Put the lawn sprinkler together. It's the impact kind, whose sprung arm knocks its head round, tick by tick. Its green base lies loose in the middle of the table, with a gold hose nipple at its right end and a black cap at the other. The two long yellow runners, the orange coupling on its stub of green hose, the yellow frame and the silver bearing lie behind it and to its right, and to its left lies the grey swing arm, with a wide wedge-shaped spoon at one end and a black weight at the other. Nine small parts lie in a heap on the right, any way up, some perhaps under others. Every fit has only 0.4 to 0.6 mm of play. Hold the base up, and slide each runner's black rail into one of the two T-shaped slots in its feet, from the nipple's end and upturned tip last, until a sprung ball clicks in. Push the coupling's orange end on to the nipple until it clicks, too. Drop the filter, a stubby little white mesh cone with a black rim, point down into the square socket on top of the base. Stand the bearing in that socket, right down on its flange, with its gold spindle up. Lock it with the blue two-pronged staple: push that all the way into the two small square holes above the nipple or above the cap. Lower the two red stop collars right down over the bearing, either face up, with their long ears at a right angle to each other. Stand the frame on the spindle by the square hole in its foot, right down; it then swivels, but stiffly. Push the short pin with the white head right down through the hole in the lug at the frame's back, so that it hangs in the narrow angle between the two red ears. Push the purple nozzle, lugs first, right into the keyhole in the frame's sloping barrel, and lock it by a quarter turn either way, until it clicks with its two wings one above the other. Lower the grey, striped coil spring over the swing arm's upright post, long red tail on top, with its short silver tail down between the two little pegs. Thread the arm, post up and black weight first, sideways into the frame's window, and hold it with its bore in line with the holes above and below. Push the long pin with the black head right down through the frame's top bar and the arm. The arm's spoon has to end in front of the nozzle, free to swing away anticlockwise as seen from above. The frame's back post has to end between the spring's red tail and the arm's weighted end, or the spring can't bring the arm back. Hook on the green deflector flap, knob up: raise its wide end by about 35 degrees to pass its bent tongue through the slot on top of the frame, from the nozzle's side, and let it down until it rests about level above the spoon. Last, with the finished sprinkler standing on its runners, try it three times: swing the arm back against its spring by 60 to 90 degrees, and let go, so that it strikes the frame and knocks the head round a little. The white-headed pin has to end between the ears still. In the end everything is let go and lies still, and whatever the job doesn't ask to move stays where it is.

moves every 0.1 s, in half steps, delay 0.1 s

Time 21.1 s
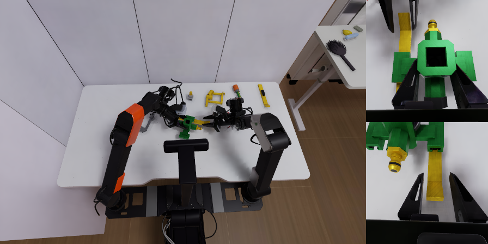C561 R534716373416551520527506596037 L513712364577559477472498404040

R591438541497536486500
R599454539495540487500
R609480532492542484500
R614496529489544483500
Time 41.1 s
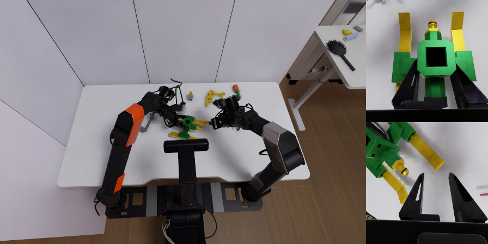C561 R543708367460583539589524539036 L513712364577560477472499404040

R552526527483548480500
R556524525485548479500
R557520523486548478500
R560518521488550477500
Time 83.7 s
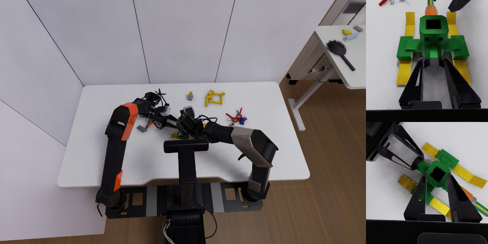C561 R511705366477571567595500532028 L502719368589538476474500404029

R508536629500490504500
R521534629504490503505
R529530627506488504505
R540528626509488504500
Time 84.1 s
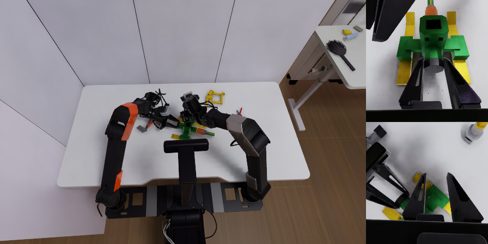C561 R511710388467569564590503544031 L502719368589538476474500404029

R550526625511488503500
R551522604513492503500
R547518584510496502500
R528512546
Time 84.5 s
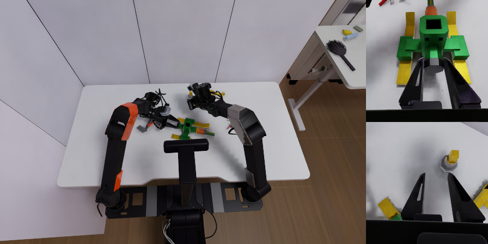C561 R517713408458563566585501553032 L502719368589538476474500404029

R514506522
R501500506
R497496504
R497496504
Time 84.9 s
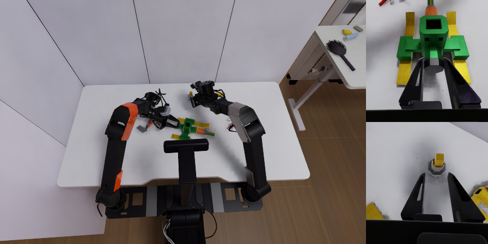C561 R520715412459562566585500553032 L502719368589538476474500404029

R498496501
hold
hold
R497508513503500501500
R494518523504502503500
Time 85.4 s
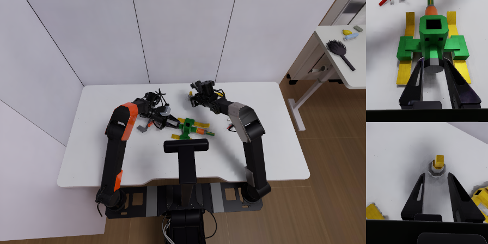C561 R520714413458562567585500553032 L502719368589538476474500404029

R490528530
R489536531
R488530524
R489526514
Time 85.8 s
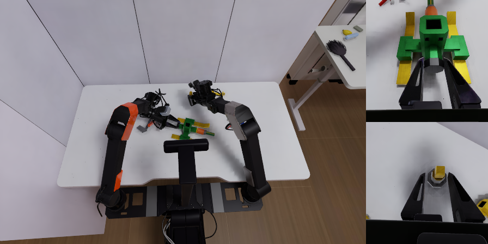C561 R517718417457560568585500553032 L502719368589538476474500404029

R495516507
R499506503
hold
hold
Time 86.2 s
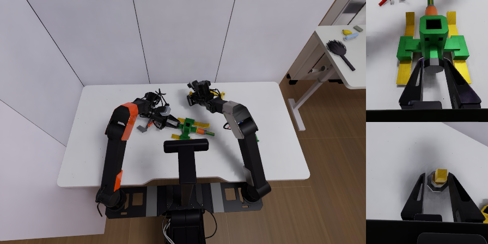C561 R517720419458560567585500553032 L502719368589538476474500404029

R500500500500500500467
R500500500500500500467
R501500502500502500481
R500500500500502500481
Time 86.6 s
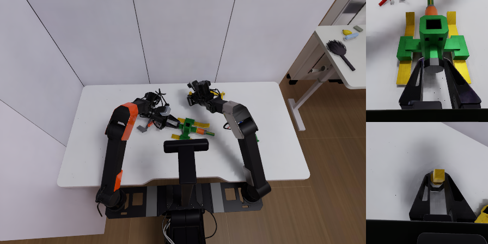C561 R517720419458560567585500553020 L502719368589538476474500404029

R500500500500500500481
R500480500
R500460500
R499444503
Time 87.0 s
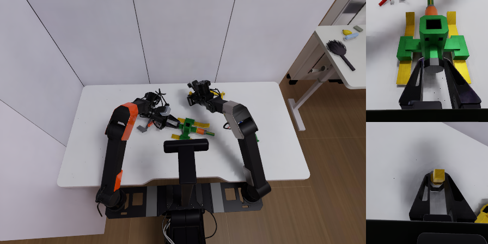C561 R517720418459562567585500553020 L502719368589538476474500404029

R497434504
R499450503506500504490
R499470503
R500488500
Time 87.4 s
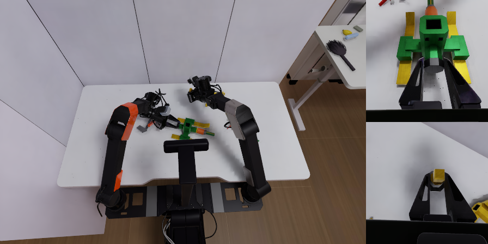C561 R517713419458561567585500553020 L502719368589538476474500404029

R499492498
R499492498
R500492500
R500494500
R500496500
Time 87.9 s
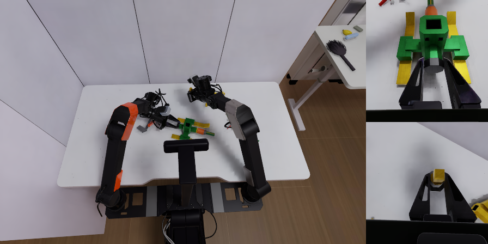C561 R517712419458560568585500553020 L502719368589538476474500404029

hold
hold
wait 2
R489494474497500499490
R478486448
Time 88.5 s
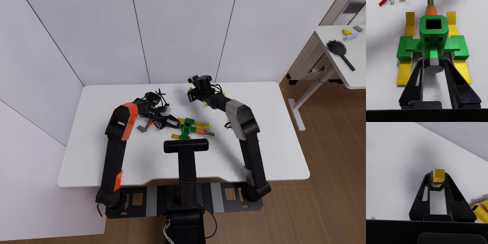C561 R517711419458560568585500552020 L502719368589538476474500404029

R465472414497500499490
R458458391497500499490
R462450378
R467448375503498501490
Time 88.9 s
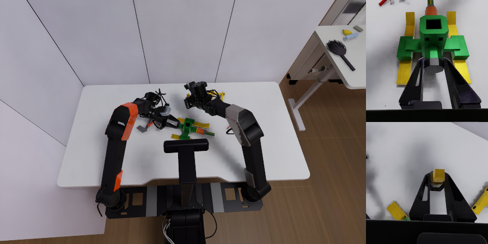C561 R512709404461563567587500550020 L502719368589538476474500404029

R483454374
R489456373503498501490
R501462376
R507464377504498503490
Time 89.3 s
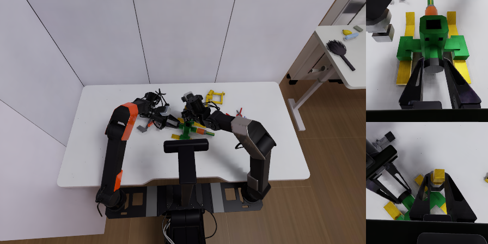C561 R510703381462563568587499549020 L502719368589538476474500404029

R508486415
R504506451
R502510481
R503510492
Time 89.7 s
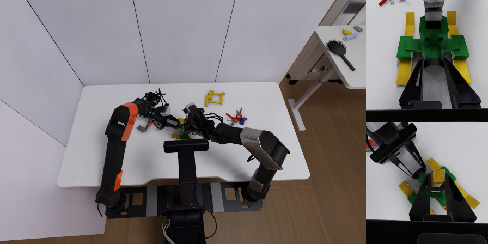C561 R511701367461562568587500550020 L502719368589538476474500404029

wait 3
R496502502
R495504503500502500490
R496508502
R498510501
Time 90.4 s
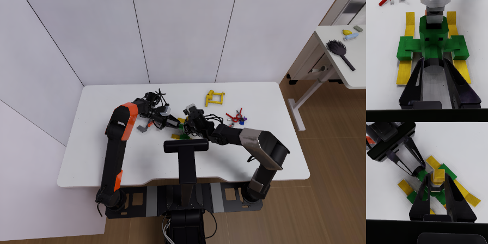C561 R511701367461562569587500549020 L502719368589538476474500404029

R498512501
R498514501
R500518500
R500518500
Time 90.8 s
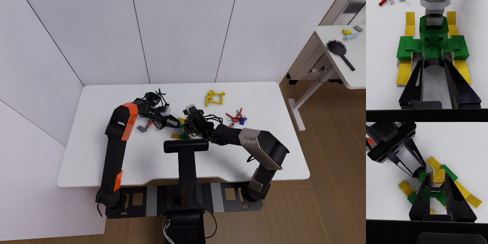C561 R511702367461561569587500549020 L502719368589538476474500404029

R503518501
R504516503499502498490
R504514503
R501512502
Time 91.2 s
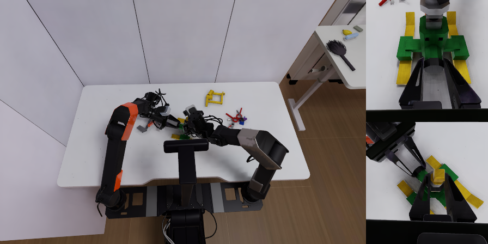C561 R511703367461561570587500549020 L502719368589538476474500404029

R501512502
R501512502
R501512502
R501512502
R500512500
R500510500
R500510500
R500510500
R500508500
R500508500
R500508500
R500508500
R500508500
R500508500
R500508500
R500502500
R499496498500500500490
R497488499
R496482497
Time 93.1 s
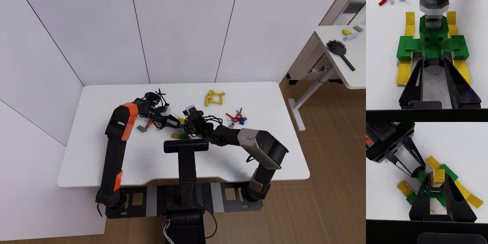C561 R511703368462561570588500548020 L502720368589538476474500404029

R497482499
R497478499
R497476499505498504490
R497478499505498504490
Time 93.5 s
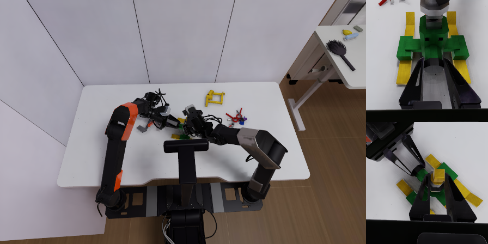C561 R511703367463562569588499548020 L502719368589538476474500404029

R499482498
R499482498
R499482498
R499484498
R499486498
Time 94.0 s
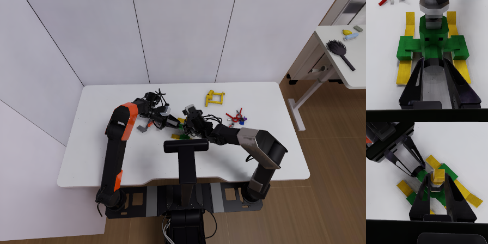C561 R511703367463562569588499548020 L502720368589538476474500404029

R499490498
R499492498
R500496500
hold
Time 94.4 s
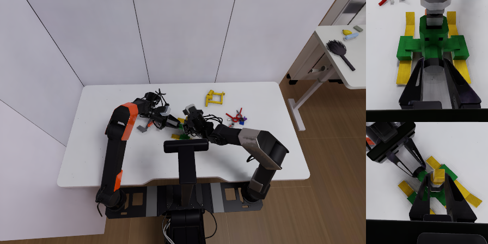C561 R511702367462561569588500548020 L502720368589538476474500404029

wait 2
R500502500
R500502500502500499490
R500508500
R502512499
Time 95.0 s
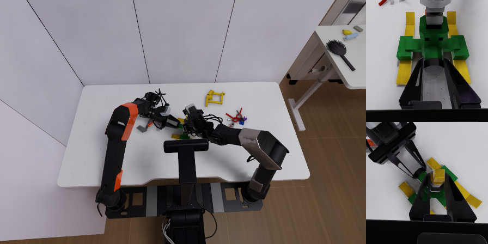C561 R511701367461560570588500548020 L502720368589538476474500404029

R502516499
R502516499
R500516500
R500516500
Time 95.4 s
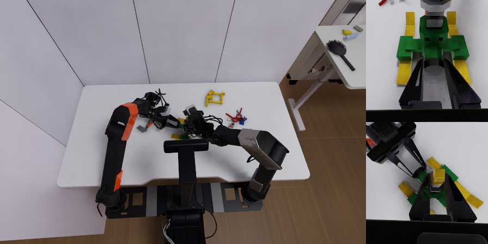C561 R511702367461560570587500548020 L502720368589538476474500404029

R503516501
R504516503
R504514503
R504514500
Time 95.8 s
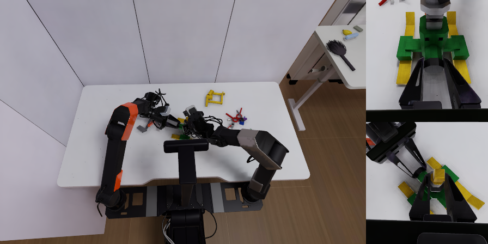C561 R511703367460559570587500549020 L502720368589538476474500404029

R503514501
R504514500
R504514500
R502512499
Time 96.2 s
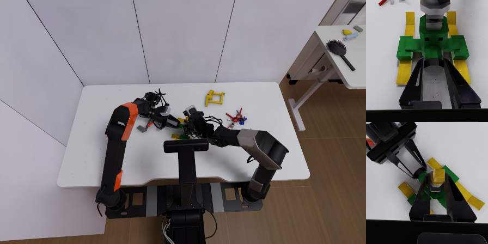C561 R510703367460558571587501549020 L502720368589538476474500404029

R502510499
R502510499
R502508499
R502508499
R502508499
R502508499
R502508499
R502508499
R502508499
R502508499
R502508499
R502508499
R500498500
R499490498498500501490
R499484498
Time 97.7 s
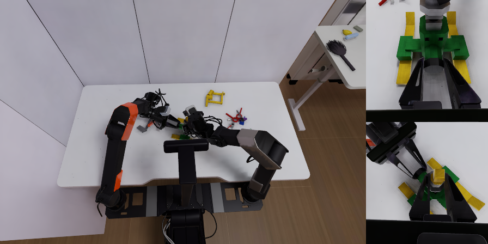C561 R510703368460559571587500549020 L502720368589538476474500404029

R500480500502500504490
R498480501
R498480501
R498480501
